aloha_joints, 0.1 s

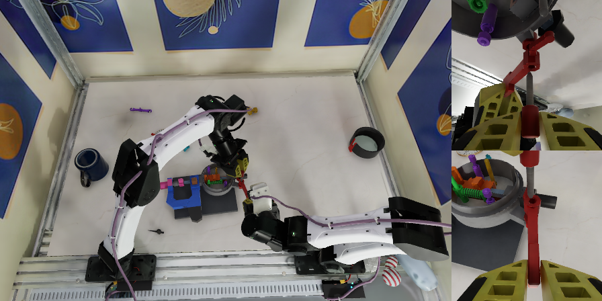R joints 79 65 21 -5 46 43, 168 -81 94, 79 31 -53, 34 -94 -4, 8. L joints -44 123 113 -79 34 -94, 237 -54 149, -38 -40 -83, 76 -65 -3, 12. Camera -175 -7 977, 51 0 -86, -3 -100 -1
[-0.766, 2.143, 1.972, -1.373, 0.586, -1.645, 0.13, 1.382, 1.135, 0.368, -0.082, 0.801, 0.752, 0.08]

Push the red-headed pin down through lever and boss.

[-0.766, 2.143, 1.972, -1.373, 0.586, -1.645, 0.00, 1.367, 1.137, 0.362, -0.074, 0.764, 0.722, 0.00]
